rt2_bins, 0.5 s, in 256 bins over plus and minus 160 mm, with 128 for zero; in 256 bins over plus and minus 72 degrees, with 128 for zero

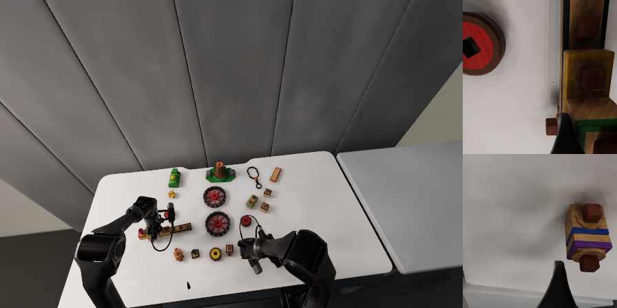R 203 -235 73, 19 -56 -81, 94 33 0, 45. L 333 262 68, -2 9 -100, -99 -17 0, 31. Camera -75 -47 1007, 65 -4 -76, -9 -100 -3

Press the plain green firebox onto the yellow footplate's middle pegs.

0 128 128 128 128 128 128 139 128 128 127 128 128 128 255
